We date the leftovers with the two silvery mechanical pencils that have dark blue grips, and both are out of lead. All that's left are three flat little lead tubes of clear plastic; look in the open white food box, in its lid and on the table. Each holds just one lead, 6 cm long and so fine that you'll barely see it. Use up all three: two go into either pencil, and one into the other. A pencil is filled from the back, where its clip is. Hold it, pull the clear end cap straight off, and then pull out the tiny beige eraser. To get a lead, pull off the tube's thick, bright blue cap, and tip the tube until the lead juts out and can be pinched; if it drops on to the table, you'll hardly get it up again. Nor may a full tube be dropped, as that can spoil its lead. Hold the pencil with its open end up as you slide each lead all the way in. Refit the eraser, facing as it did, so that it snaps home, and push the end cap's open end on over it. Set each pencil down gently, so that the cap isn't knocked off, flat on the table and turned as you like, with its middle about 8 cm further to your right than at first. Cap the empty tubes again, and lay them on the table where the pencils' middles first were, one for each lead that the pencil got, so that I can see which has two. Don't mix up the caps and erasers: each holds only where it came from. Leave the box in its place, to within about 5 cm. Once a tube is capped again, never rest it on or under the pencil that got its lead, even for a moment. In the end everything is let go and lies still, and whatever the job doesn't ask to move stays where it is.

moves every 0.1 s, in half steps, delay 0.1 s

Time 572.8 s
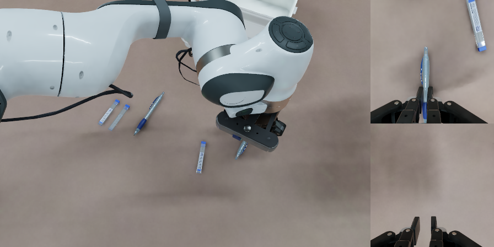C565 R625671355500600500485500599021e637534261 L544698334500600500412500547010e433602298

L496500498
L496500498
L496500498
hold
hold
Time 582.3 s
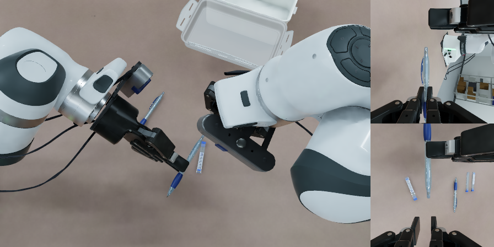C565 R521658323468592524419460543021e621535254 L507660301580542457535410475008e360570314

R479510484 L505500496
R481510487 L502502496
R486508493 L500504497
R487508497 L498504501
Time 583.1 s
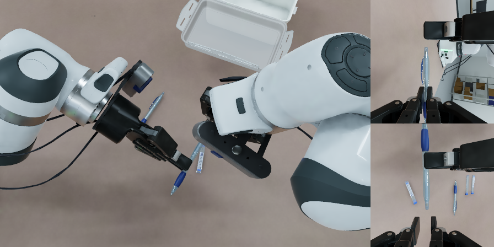C565 R520658320468592524419460543021e621535254 L508659301581540457532408476008e359572315

R491506502 L497504500
R493504504 L497504500
R495500504 L497504500
hold
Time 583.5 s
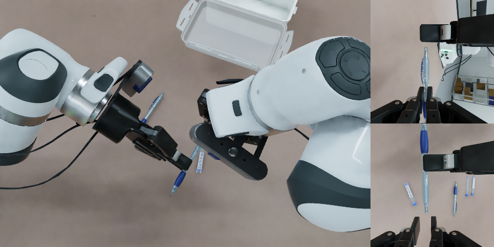C565 R518660320468592524419460543021e619535255 L508659301581540457532408476008e359572315

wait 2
R504498499
R504498499
R504498499
R504498499
R504498499
R504498499
R504498499
R504498499
R504498499
R504498499
R503498497
R503498497
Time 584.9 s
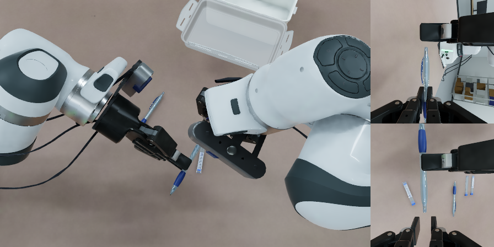C565 R518660321468591524419460543021e619536255 L508660301581540458533409476008e359572315

R503498497
R503498497
R503498497
R503498497
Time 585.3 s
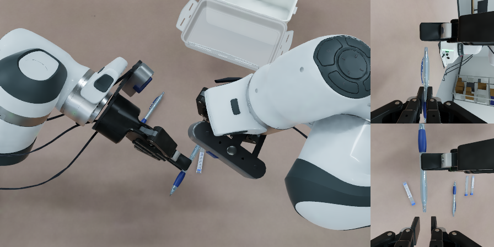C565 R518659321468591524419460543021e619536255 L507660301581541457533409475008e360572315

R503498497
R501498492
R497500487
R493500482
R493500482
R495500481
R493500482500498500500
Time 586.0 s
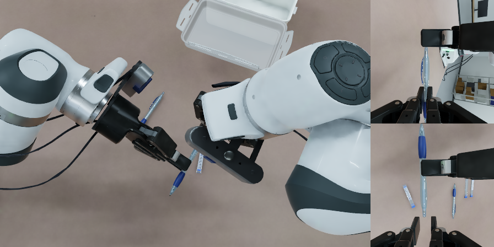C565 R517659319467591524419460543021e619536254 L507660301581541457533409475008e360572315

R496500485
R499500490
R500500494
R502500496
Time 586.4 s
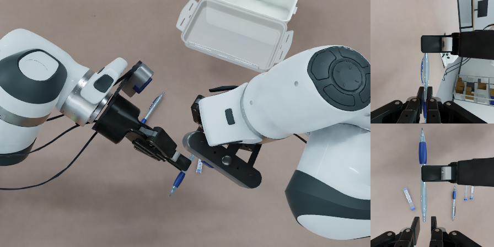C565 R516660317467591524419460542021e619535254 L507660301581541457533409476008e360572315

R502500496
R502500496
R502500496
R502500496
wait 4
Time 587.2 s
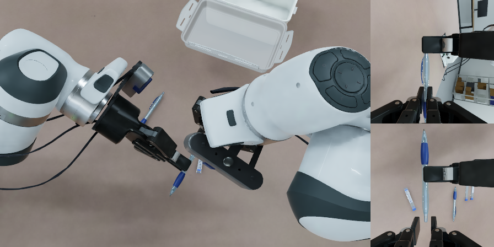C565 R516660317467591524419460542021e619535254 L507660301581541457533409476008e360572315

hold
hold
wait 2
L503500500
hold
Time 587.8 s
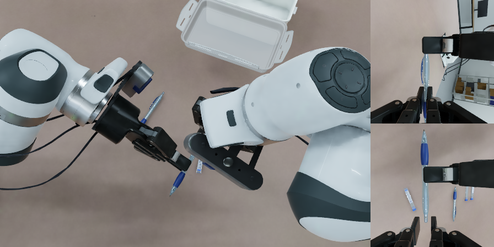C565 R516660317467591524419460542021e619535254 L507660301581541457533409476008e360572315

hold
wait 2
R498500501500500500489
R498500501500500500489
R498500501500500500490
